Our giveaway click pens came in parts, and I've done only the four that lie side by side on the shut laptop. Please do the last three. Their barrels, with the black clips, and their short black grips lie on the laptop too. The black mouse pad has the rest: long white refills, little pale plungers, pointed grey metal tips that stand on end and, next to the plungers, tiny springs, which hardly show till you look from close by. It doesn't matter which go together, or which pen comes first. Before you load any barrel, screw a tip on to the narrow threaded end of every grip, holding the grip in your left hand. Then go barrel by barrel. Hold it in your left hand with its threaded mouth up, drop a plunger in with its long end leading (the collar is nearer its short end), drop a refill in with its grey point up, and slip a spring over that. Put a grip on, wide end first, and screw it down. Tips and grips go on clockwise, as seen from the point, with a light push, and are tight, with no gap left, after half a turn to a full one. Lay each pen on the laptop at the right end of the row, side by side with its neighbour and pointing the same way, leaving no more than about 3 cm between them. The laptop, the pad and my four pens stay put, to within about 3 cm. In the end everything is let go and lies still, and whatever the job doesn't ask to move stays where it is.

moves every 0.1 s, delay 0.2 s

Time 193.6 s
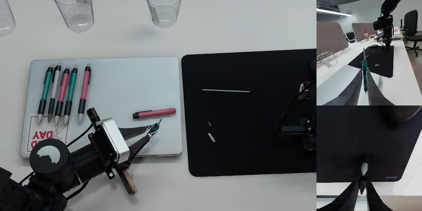C564 R573705326500600499600500503013 L497683330587505549548518414009

R491458498501485501490
R484463496501473501490
R472471496501456501490
R466476497502445501490
R462479498503439502490
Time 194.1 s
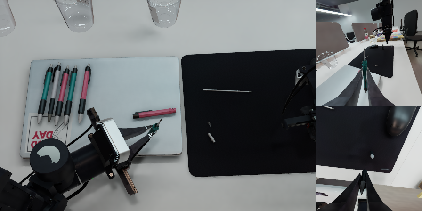C564 R568688327499600502594500533013 L497683330587505549548518414009

R463478498504438502490
R462478498505438501490
R462479498505437501490
R462479498506437501490
R462480497506437500490
